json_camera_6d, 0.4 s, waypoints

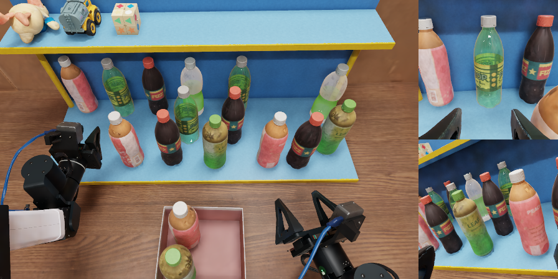R 178 123 561, -33 -78 54, 90 -8 43, 93. L -300 -21 704, 9 -78 62, 100 7 -5, 39. Camera 741, -1 -56 -83
{"right": {"position": [0.178, 0.123, 0.561], "rotation": [0.294, -0.624, -0.724, 0.897, -0.081, 0.434], "gripper": 0.093}, "left": {"position": [-0.300, -0.021, 0.704], "rotation": [0.007, -0.625, -0.781, 0.996, 0.073, -0.050], "gripper": 0.039}}

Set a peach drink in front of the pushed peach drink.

{"right": {"position": [0.178, 0.123, 0.561], "rotation": [0.294, -0.624, -0.724, 0.897, -0.081, 0.434], "gripper": 0.093}, "left": {"position": [-0.233, 0.001, 0.628], "rotation": [-0.018, -0.483, -0.875, 0.996, 0.065, -0.056], "gripper": 0.051}}
